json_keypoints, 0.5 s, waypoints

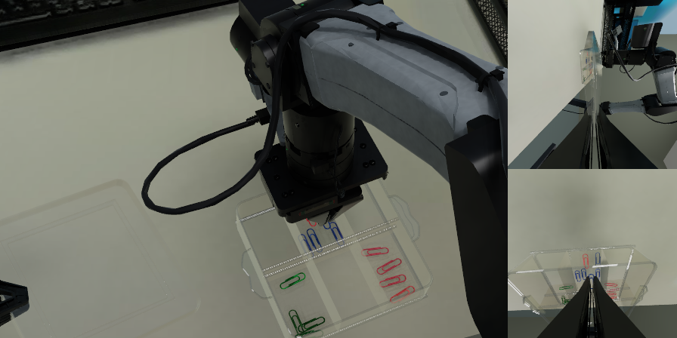R 321 -63 37, -7 -9 -99, 37 -93 5, 7. L 201 195 118, 27 -91 -30, 16 -27 95, 8. Camera 2 -7 707, 48 1 -88, 2 -100 -1
{"right": {"points": [329.5, -53.2, 156.7, 316.5, -51.1, 36.7, 326.3, -75.8, 38.2]}, "left": {"points": [168.1, 304.6, 154.2, 203.0, 191.4, 130.9, 198.5, 198.8, 104.5]}}

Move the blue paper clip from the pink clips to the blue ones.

{"right": {"points": [325.3, -52.7, 142.5, 309.3, -53.7, 22.9, 318.7, -76.7, 24.4]}, "left": {"points": [168.2, 304.7, 154.2, 202.4, 192.4, 127.2, 199.3, 197.8, 108.2]}}
